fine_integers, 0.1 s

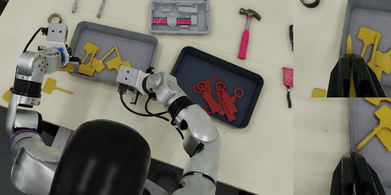R 305 85 37, 5 64 -77, 99 5 11, 3. L 343 284 81, 57 12 -81, 20 -98 -1, 5. Camera 15 -63 925, 29 9 -95, 30 -95 0
30530,8484,3721,-17700,-19246,-7477,268,34293,28356,8056,-29087,-2897,-9433,466

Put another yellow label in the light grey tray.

30521,8482,3710,-17696,-19250,-7471,0,36260,26362,6406,-29534,-1848,-9414,0
